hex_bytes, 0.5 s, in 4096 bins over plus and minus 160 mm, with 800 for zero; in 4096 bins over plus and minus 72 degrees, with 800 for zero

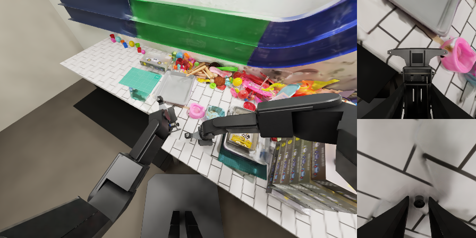R 135 633 218, 0 100 1, -1 -1 100, 29. L -45 542 331, 23 82 53, 92 -36 15, 35. Base. Camera 645, 0 87 50, 100 0 0

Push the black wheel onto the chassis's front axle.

8097F67E98068087F6FFF800800800800800800FFF800800800
